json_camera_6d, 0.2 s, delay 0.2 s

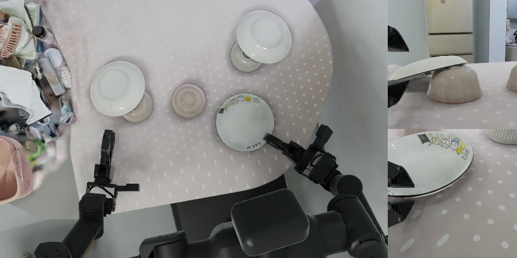R 268 38 1506, -53 -35 77, 61 46 64, 19. L -288 16 1462, 11 -98 17, -2 17 98, 43. Camera 1540, 0 -4 -100
{"right": {"position": [0.268, 0.038, 1.506], "rotation": [0.581, -0.813, 0.032, 0.614, 0.464, 0.639], "gripper": 0.019}, "left": {"position": [-0.288, 0.016, 1.462], "rotation": [0.994, 0.107, -0.002, -0.016, 0.173, 0.985], "gripper": 0.043}}

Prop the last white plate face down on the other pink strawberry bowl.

{"right": {"position": [0.261, 0.033, 1.514], "rotation": [0.578, -0.815, 0.029, 0.615, 0.459, 0.641], "gripper": 0.019}, "left": {"position": [-0.288, 0.026, 1.457], "rotation": [0.994, 0.107, -0.001, -0.017, 0.170, 0.985], "gripper": 0.044}}
